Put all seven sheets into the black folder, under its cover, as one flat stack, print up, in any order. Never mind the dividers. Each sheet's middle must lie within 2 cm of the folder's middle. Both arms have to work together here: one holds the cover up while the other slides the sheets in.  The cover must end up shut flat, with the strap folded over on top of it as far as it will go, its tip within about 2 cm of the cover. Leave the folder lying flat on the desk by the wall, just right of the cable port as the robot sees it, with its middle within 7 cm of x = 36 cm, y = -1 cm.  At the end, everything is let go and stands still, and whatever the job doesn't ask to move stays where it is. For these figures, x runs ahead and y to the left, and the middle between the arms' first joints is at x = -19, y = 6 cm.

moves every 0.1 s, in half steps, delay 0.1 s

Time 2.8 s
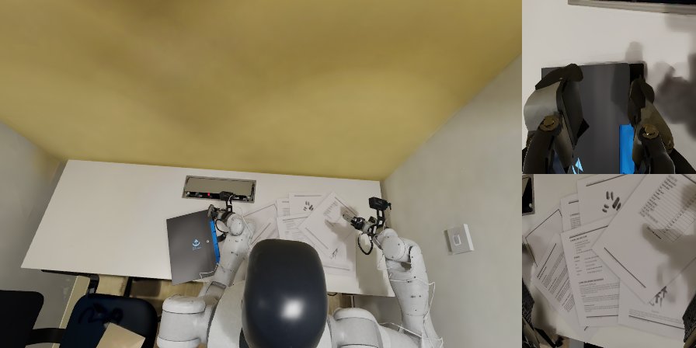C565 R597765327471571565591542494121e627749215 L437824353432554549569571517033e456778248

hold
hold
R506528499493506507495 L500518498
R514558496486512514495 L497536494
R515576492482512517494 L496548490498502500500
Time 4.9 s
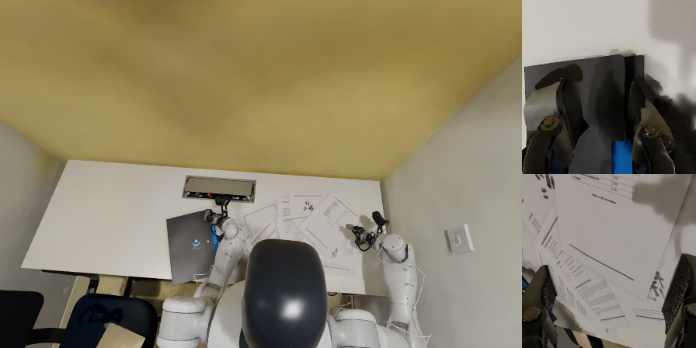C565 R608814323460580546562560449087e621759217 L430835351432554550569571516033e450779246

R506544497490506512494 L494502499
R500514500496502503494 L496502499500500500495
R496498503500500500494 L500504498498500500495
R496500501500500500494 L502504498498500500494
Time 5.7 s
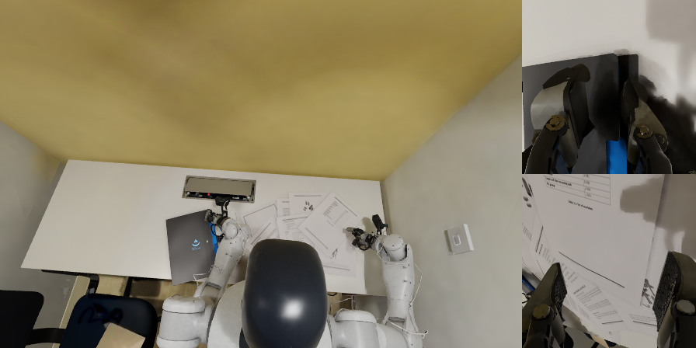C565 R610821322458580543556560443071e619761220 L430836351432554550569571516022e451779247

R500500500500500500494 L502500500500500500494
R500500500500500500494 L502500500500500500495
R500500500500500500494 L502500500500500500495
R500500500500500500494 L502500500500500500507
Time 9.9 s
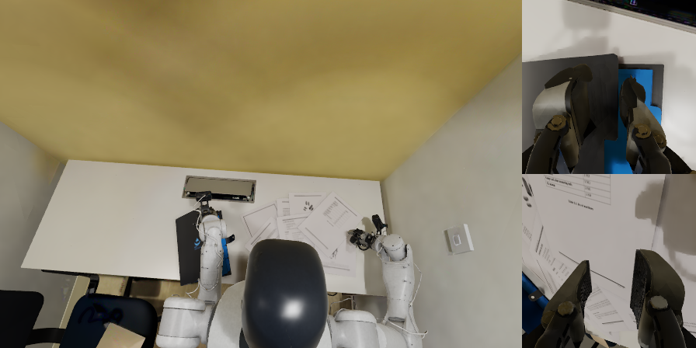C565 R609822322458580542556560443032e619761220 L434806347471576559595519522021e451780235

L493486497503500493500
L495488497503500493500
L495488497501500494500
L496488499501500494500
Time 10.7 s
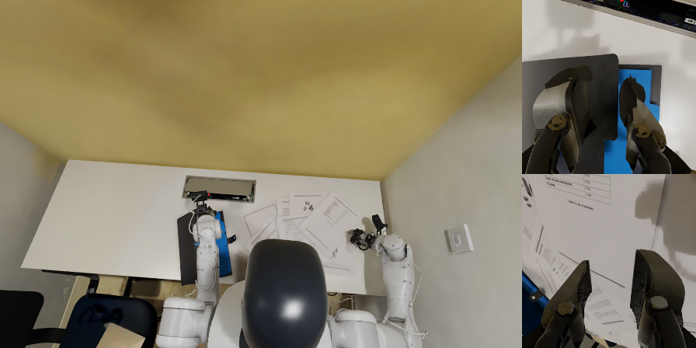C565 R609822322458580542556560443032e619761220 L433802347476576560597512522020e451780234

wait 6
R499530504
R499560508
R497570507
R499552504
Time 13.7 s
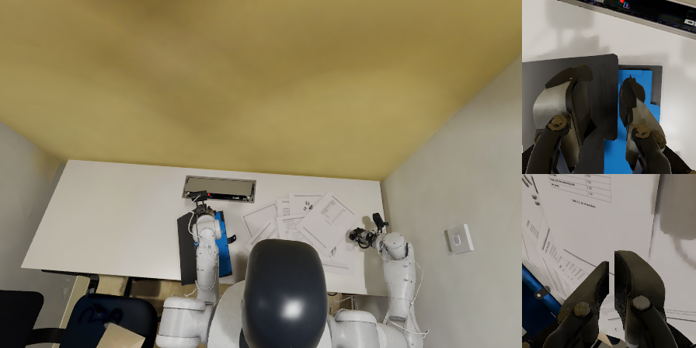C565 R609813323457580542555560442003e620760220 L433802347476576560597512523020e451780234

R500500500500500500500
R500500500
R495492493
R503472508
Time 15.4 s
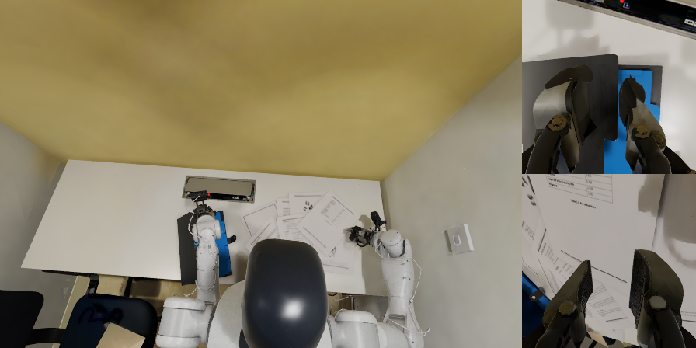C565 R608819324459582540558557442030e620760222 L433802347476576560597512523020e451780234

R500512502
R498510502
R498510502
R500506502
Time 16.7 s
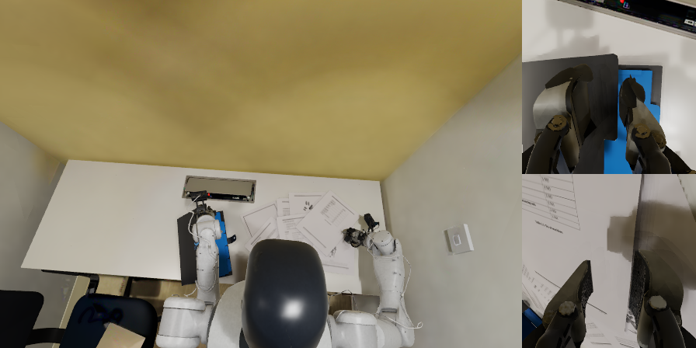C565 R607835326460583539560556442030e616765227 L433802347476576560597512523020e451780234

R500518500
R500514500500500500492
R502518498500502498492
R501520494500502498483
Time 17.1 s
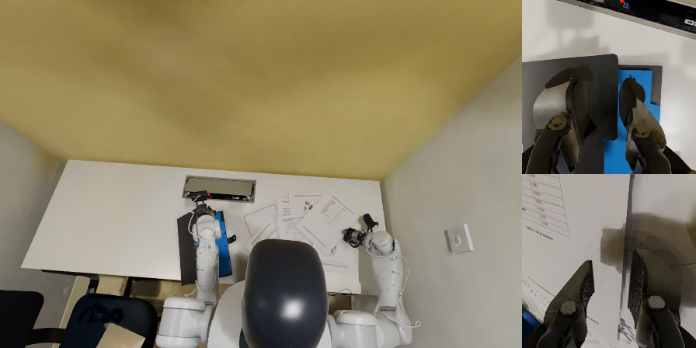C565 R607837327460583539559556442025e615766228 L433802347476576560597512523020e451780234

R499518492498500500487
R498516490496500501489
R495510493
R495508495
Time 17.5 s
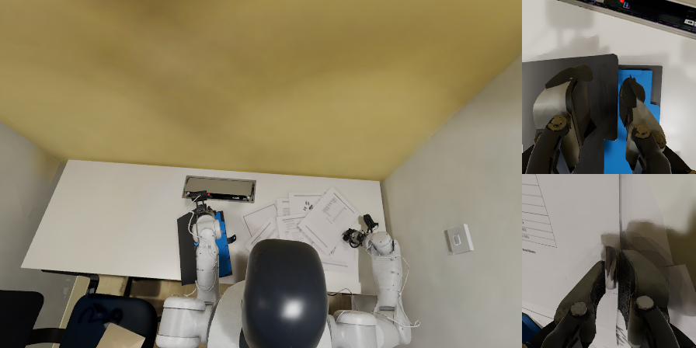C565 R608838327461583539559556442009e615766228 L433802347476576560597512523020e451780234

R495508495
R495508493
R495496493
R495484493
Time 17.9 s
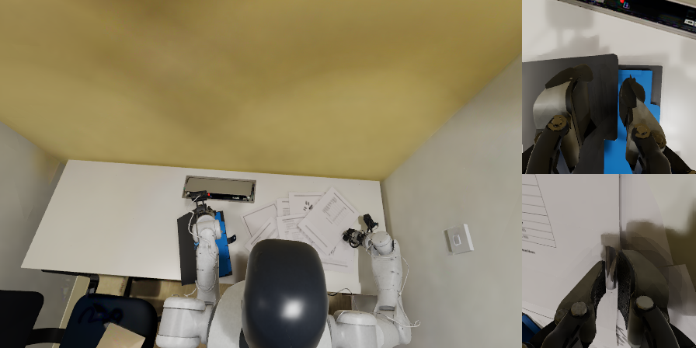C565 R607838327461583539559556442009e615765228 L433802347476576560597512523020e451780234

R497446494
R502408500
R503392504
R502394500
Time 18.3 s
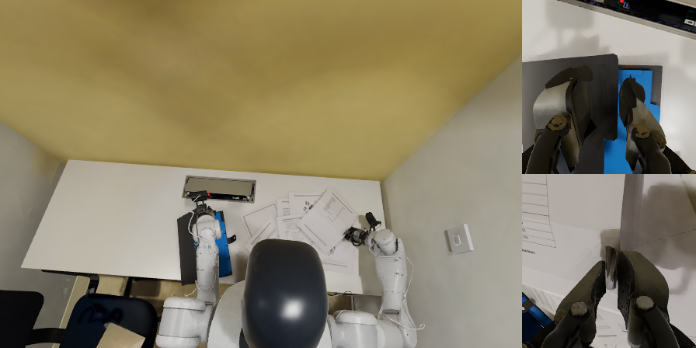C565 R607826326460583538559555441009e618762226 L433802347476576560597512523020e451780234

R502394500
R502394500
R500436502
R500478502
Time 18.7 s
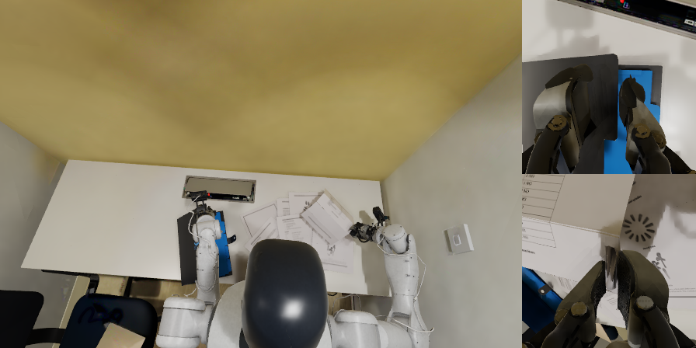C565 R607806326460583538559555441009e623757224 L433802347476576560597512523020e451780234

hold
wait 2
R469500499500490502500
R439500500502482502500
R423500502502478502500
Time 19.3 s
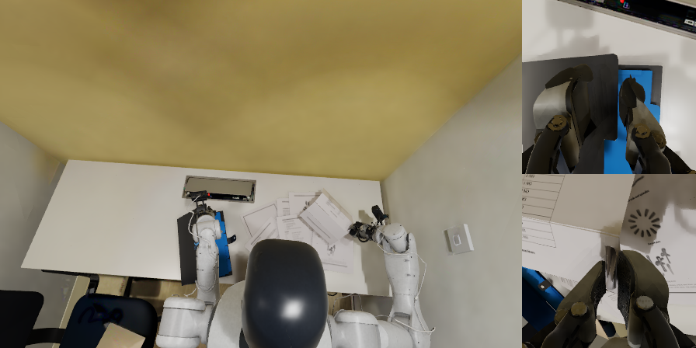C565 R601805326458583536562556445009e624756225 L433802347476576560597512523020e451780234

R452500504500486500500
R454500503500486500500e507492517
R440502503502482500500e505492521
R425502502502478502500
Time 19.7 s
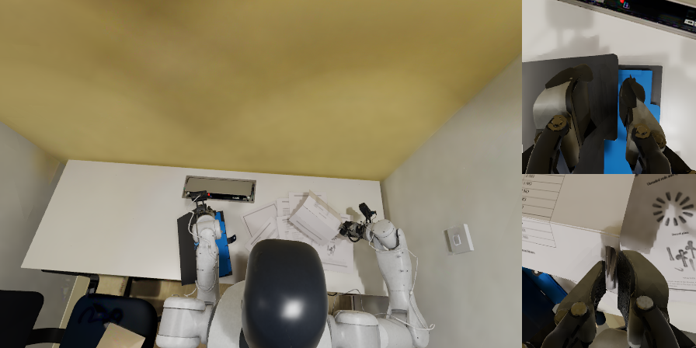C565 R590805326453583531568556453009e623756228 L433802347476576560597512523020e451780234

R454498503502486502500
R454498503502486502500
R440500503500482500500
R423500502500478502500e494502537
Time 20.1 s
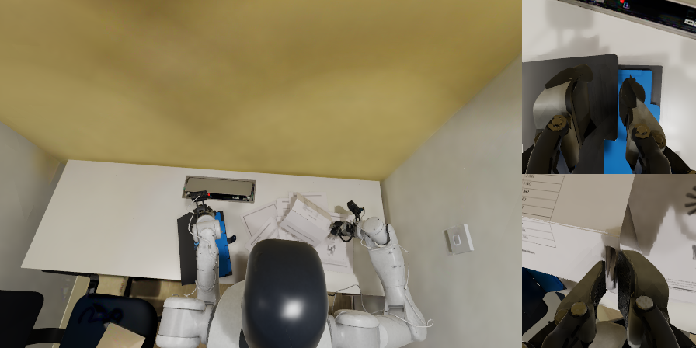C565 R580805326450582527572557460009e623757232 L433802347476576560597512523020e451780234

R452498506502486502500e502494524
R456498505502486500500
R442500503502482500500
R424500504502478502500
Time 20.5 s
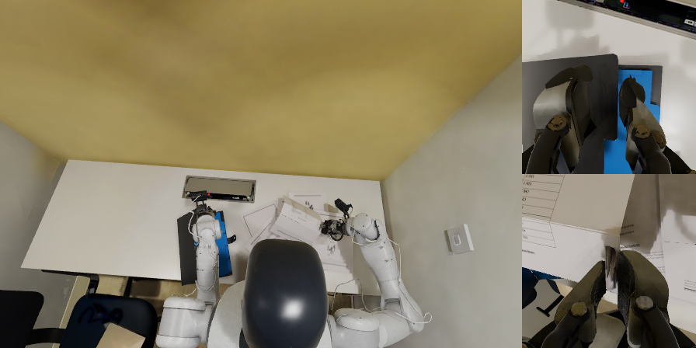C565 R569806327446582521576558469009e622757238 L433802347476576560597512523020e451780234

R452498504500486502500
R454498503500486500500e495494533
R442500505501482496500e491494544
R428498503501478494500
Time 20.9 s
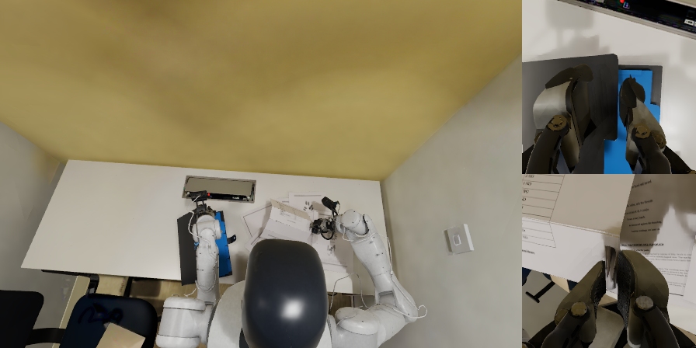C565 R557806327444582514579558479009e619758244 L433802347476576560597512523020e451780234

R454498503502486498500
R452498504502486498500
R440500505499482496500e482492550
R422494504499478496500e473490561
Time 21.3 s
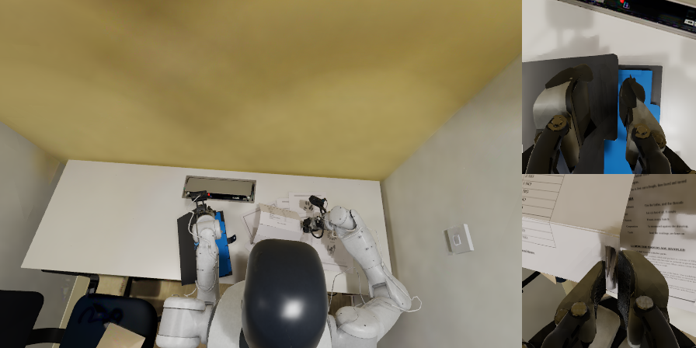C565 R544806327445583506583556490009e614759253 L433802347476576560597512523020e451780234

R457496507501488496500
R454498503502486498500
R442500503499482496500
R423496502499478496500e463484561
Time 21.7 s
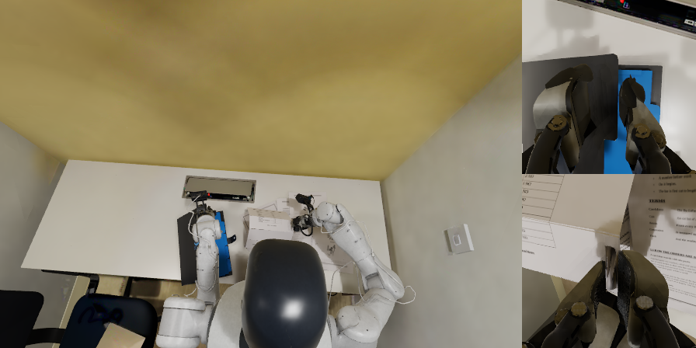C565 R535806328447585501585553498009e610758261 L433802347476576560597512523020e451780234

R454496505502486498500e485478543
R456498505501486496500
R442502505501482494500
R423498502501478496500
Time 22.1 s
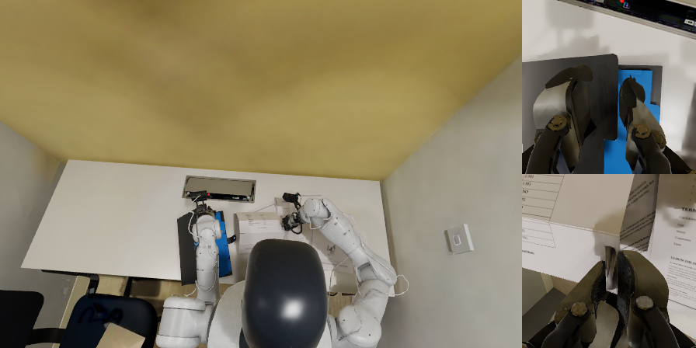C565 R521805328450586493586551510009e603755271 L433802347476576560597512523020e451780234

R454498503502486498500
R455506499501494496500e478480530
R444514495501496492500e469480533
R429514489502492489500
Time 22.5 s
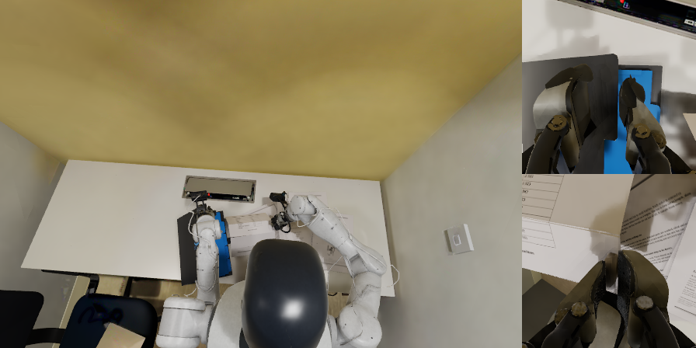C565 R512806328452587491586549516009e597753277 L433802347476576560597512523020e451780234

R457508495503496495500
R456512493501498496500
R446522492503502491500
R426524483503498491500e443496523
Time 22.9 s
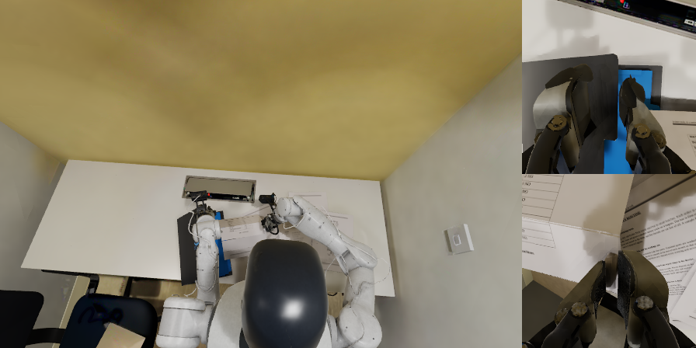C565 R500810326458590491589543518009e588752282 L433802347476576560597512523020e451780234

R456514491e466490517
R460514492501500494500
R448522494503502491500
R428524483503498493500
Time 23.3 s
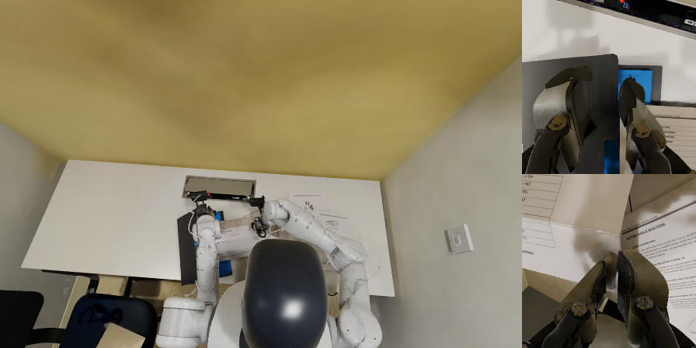C565 R491813324462592492590539518008e580752285 L433802347476576560597512523020e451780234

R456516491
R458522490
R448530492
R434534480
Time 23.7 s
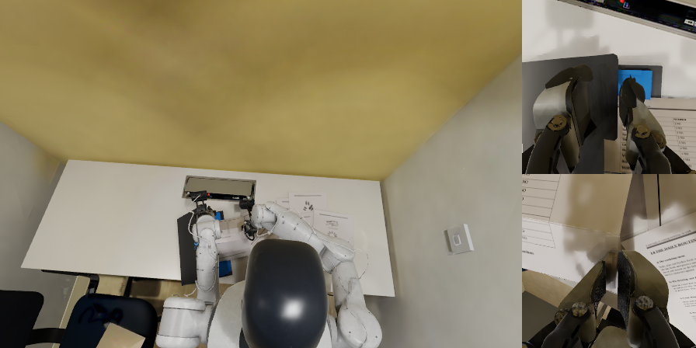C565 R481817322464593493591537518008e570753285 L433802347476576560597512523020e451780234

R460522488
R460520488504498499500
R444524491508500497500
R432526480506500497500
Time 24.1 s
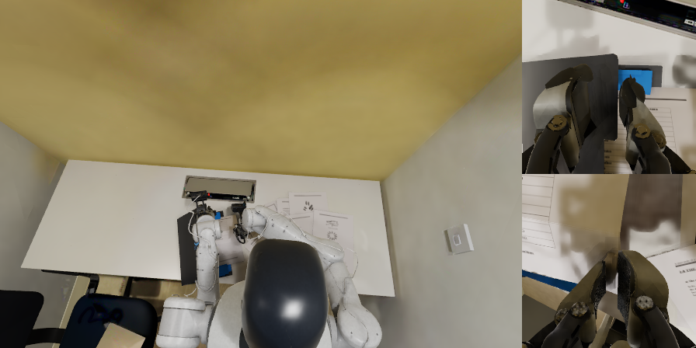C565 R471822320464593495591536519008e561755284 L433802347476576560597512523020e451780234

R439530483506500499500
R447530486506500501500
R455528485504498501500
R470518489
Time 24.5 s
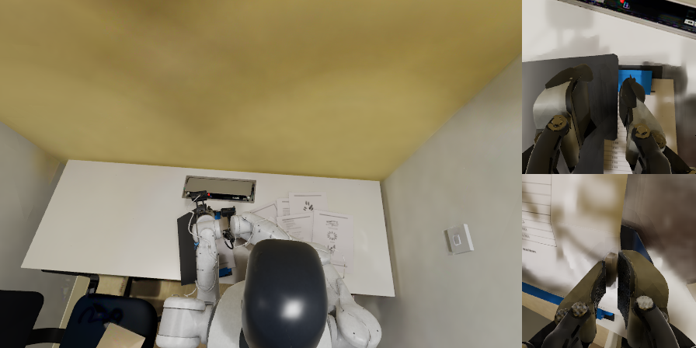C565 R458828317465594499591535521009e549756281 L433802347476576560597512523020e451780234

R477516494502500500500
R479518495
R481518493502498502500
R485516494
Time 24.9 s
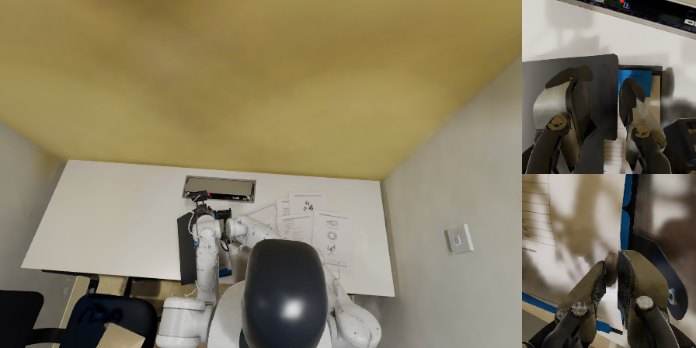C565 R455831317465594500591534522009e544756279 L433802347476576560597512523020e451780234

R487512496502500502500
R489510496
R489510496
R489508498
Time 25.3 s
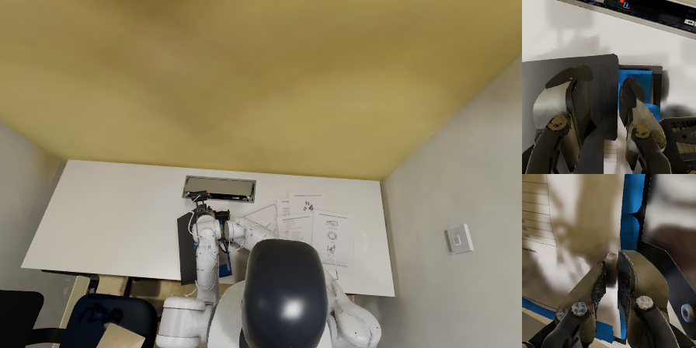C565 R453833316464593501591535522009e542757277 L433802347476576560597512523020e451780234

R489508498
R491506497502500502500
R496504499
hold
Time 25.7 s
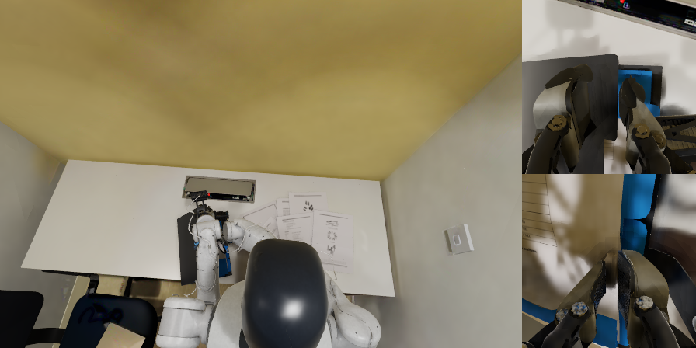C565 R451835316463593502591535522009e540757277 L433802347476576560597512523020e451780234

hold
hold
R525472504498500498500
R552444510493500495500
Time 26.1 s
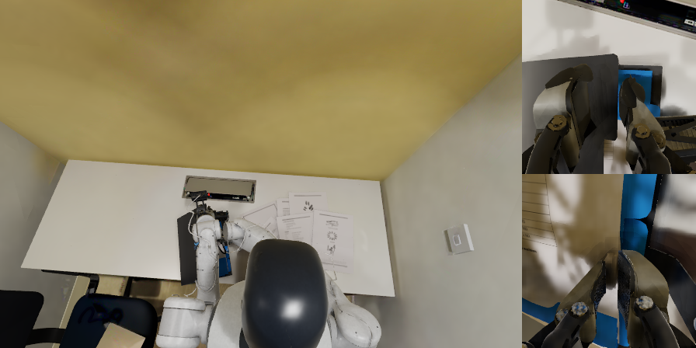C565 R452834315464593501591535522009e542757277 L433802347476576560597512523020e451780234

R566444522493500497500
R564456522494500501500
R555470516494500501500
R555472516494500503500
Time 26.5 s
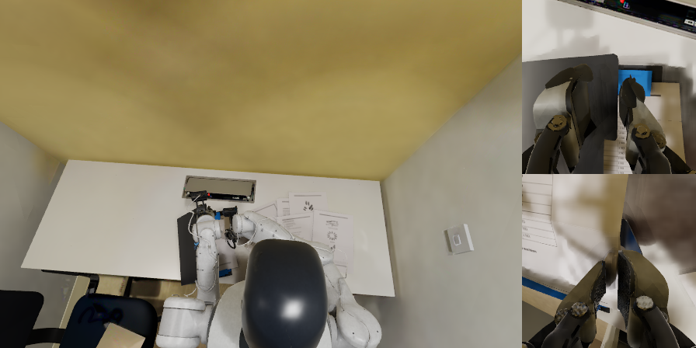C565 R464825318465594496591535520009e554756282 L433802347476576560597512523020e451780234

R561472515494500503500
R557476517
R555470516
R559464513498500500500
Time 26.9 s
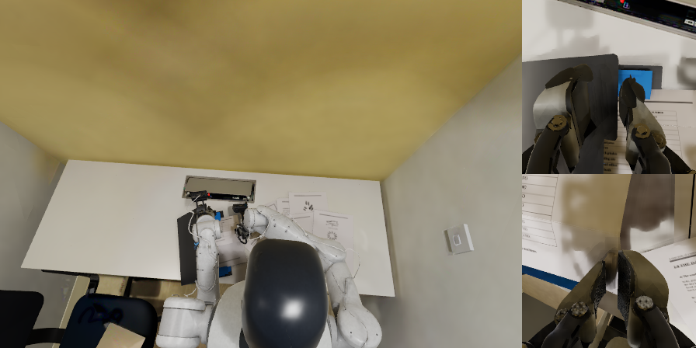C565 R477819320464593493591537520009e567754285 L433802347476576560597512523020e451780234

R555468516e547494501
R566458518498502502500e559490499
R580446518
R597438527501500504500
